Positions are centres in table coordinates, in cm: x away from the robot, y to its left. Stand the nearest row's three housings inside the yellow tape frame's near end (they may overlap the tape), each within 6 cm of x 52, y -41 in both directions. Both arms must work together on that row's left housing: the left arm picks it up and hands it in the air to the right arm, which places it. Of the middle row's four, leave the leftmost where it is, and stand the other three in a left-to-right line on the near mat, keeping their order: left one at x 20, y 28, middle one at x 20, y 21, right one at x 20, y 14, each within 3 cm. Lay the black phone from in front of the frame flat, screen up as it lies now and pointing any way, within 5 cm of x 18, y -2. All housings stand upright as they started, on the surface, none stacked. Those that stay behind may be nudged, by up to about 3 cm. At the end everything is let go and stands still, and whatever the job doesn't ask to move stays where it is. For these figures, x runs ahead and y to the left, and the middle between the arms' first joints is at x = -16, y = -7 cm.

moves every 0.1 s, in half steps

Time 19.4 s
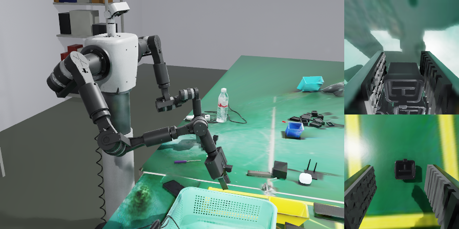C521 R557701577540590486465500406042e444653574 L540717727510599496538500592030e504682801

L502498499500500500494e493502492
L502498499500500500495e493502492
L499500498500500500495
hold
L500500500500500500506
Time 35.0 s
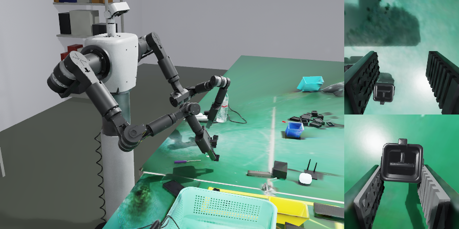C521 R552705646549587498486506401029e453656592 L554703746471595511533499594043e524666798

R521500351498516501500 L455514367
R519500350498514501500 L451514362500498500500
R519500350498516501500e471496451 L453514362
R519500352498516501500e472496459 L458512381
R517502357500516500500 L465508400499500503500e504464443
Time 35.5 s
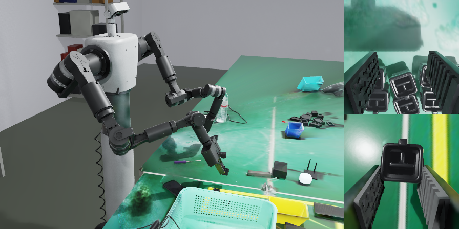C521 R558704610549587491474505404029e447653578 L543707714470595510531500595043e520662776

R513510375498514501500 L477504438e516470473
R511514393498512501500 L495500474
R508528435500508500500 L499500492
R503540467
R500546489 Le523488515
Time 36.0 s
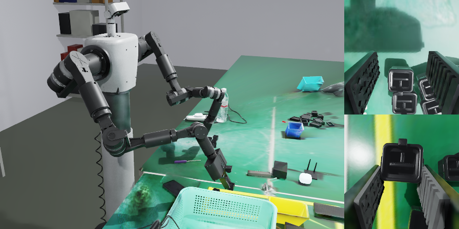C521 R561710590548587487467504406029e444652573 L541707707469595509531501595043e522658773

R497546497e494522519 Le526486518
R496530501e496518517 L507500506
R497518503
R501510502501500502514
R500504500501500502514 Le525484516
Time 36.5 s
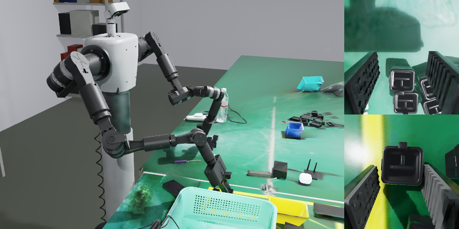C521 R560716590547587487467504406040e443655576 L541707707470595510531500595043e524657774

R501500502500500500506 Le523486515
L507500506
hold
hold
hold
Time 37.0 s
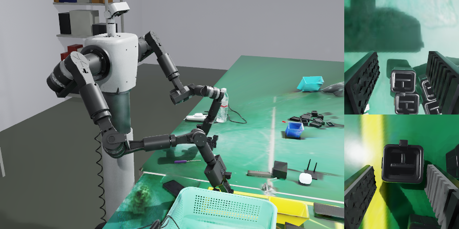C521 R560717590547587487466504406043e443655576 L541707707470595510531500595043e526655776

hold
hold
hold
hold
R500492500 L496502501500500500492
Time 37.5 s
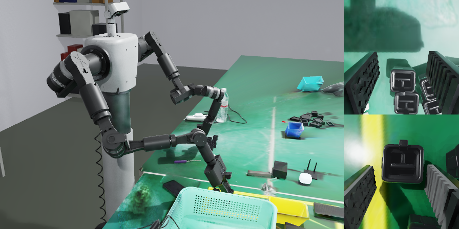C521 R560716590547587487467504406043e443655575 L541707707470595510531500595041e526655776

R500486500 L490506502500502500492
R500464500 L486518503500506500495
R500444500 L482528504500506500500
R499448498 L491534503e502506512
R497460497500502500500 L499536503e505500509
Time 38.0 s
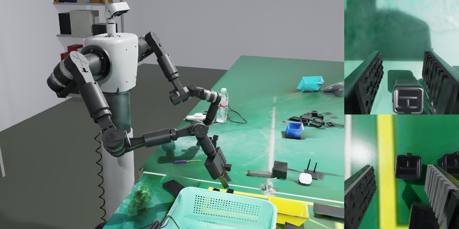C521 R560707591547587487467504406043e444653574 L538713707470595510534501594036e526657777

R471482502503510507538 L513526501
R448496509505516513538 L518514496
R416502516508524521522 L521504492
R392504519510530526500 L521500492
R382504522514534527500e474530505 L512498493
